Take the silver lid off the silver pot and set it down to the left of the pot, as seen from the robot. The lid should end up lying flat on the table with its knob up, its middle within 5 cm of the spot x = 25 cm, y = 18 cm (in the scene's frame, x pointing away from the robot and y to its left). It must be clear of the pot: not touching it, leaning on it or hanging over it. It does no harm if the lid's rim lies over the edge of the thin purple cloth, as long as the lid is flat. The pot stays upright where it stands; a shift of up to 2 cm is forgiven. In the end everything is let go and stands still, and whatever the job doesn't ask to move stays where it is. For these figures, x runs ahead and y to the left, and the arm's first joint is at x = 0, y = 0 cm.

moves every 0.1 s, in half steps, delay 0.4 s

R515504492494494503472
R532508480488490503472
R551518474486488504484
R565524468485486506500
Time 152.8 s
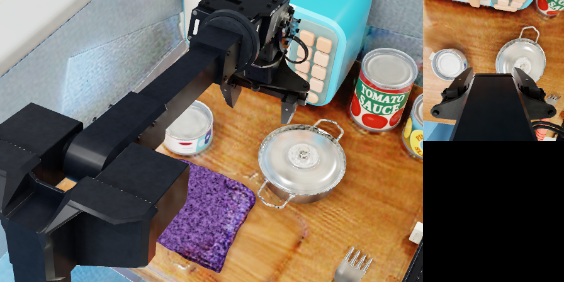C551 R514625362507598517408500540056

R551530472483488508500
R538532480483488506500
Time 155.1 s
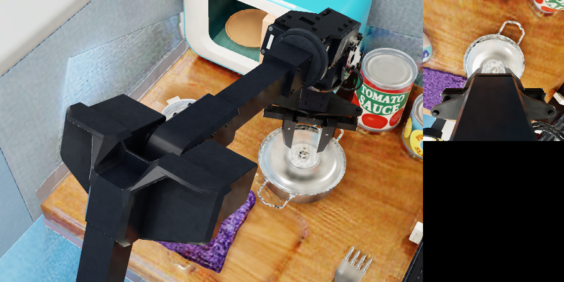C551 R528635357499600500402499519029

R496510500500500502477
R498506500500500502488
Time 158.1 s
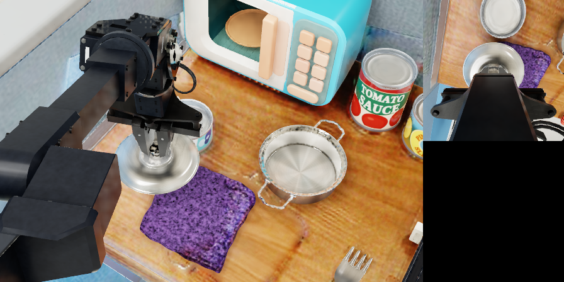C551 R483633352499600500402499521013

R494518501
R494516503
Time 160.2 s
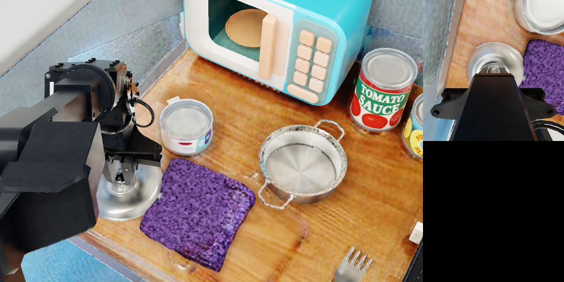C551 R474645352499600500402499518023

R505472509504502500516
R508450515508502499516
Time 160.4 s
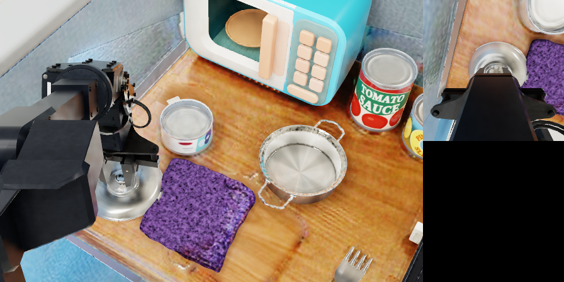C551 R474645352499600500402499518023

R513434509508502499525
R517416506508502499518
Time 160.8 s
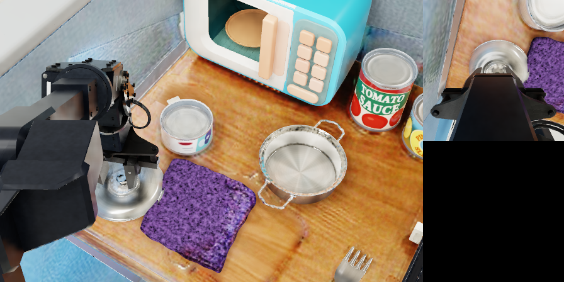C551 R474645351499600498402499518034

R516464498
R510478503506500497500
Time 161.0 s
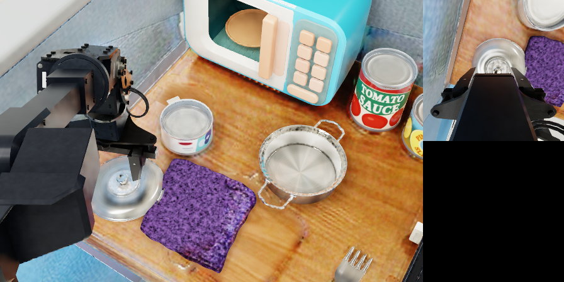C551 R474639352499600498402499518050

R508486503
R508488503
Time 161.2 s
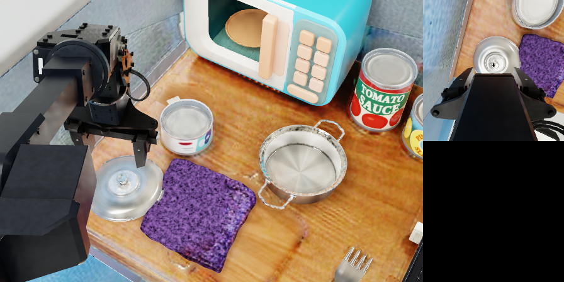C551 R475632351499600499402499519055

R508488503
R508486503
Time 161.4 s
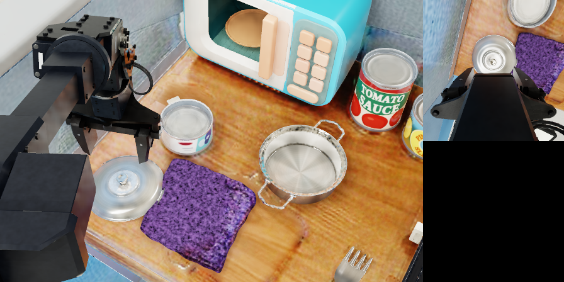C551 R475631351499600500402499519055

R506490501
R502496502
R502498500
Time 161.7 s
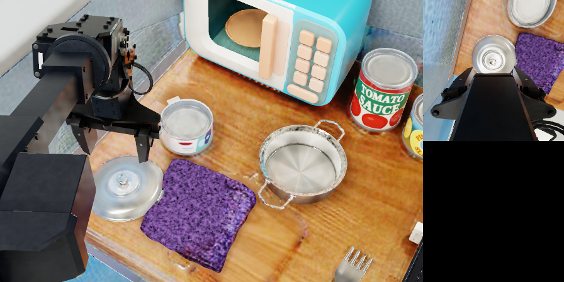C551 R476631351499600500402499519055

hold
hold
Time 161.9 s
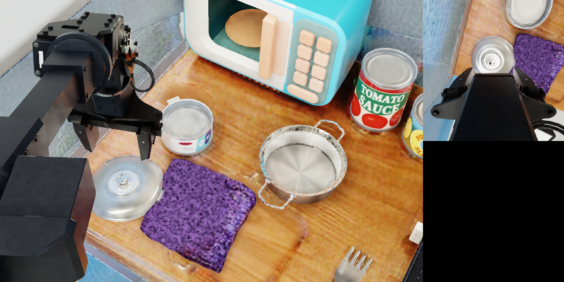C551 R476630351499600501402499519055

hold
hold
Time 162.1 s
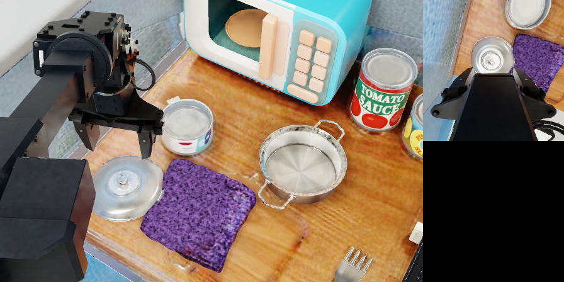C551 R476630351500600501402499519055

hold
hold
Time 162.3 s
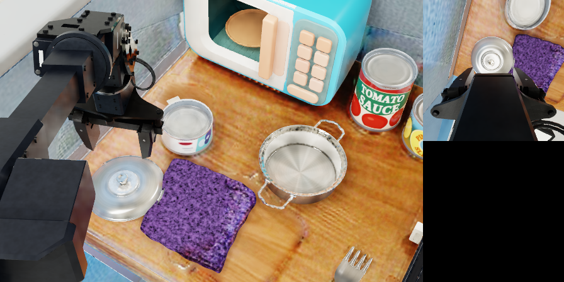C551 R476630351500600502402499519055

hold
hold
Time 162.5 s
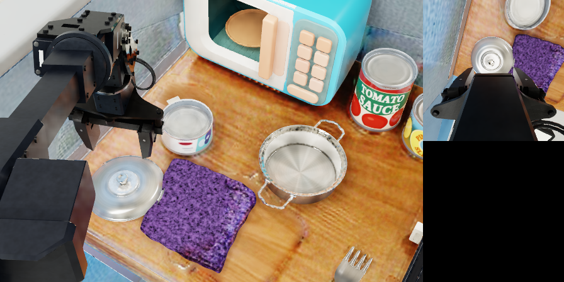C551 R476629351500600502402499519055

hold
hold
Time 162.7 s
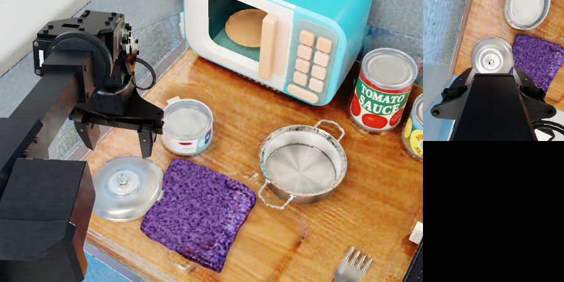C551 R476629351500600502402499519055

hold
hold
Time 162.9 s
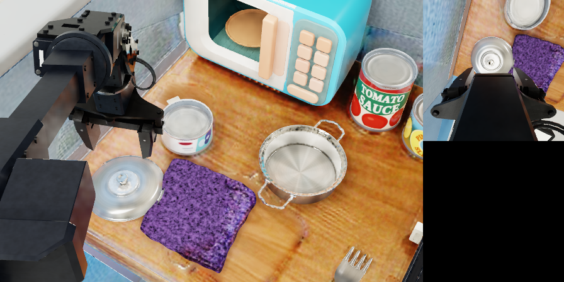C551 R476629351500600502402499519055

hold
hold
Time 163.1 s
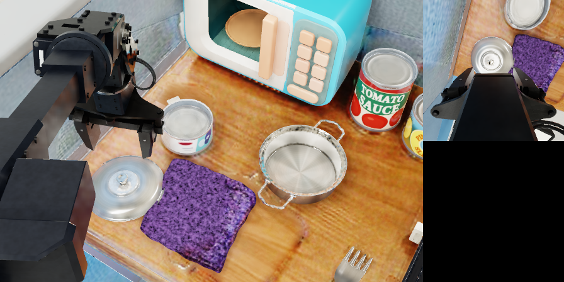C551 R476629351500600502402499519055

done
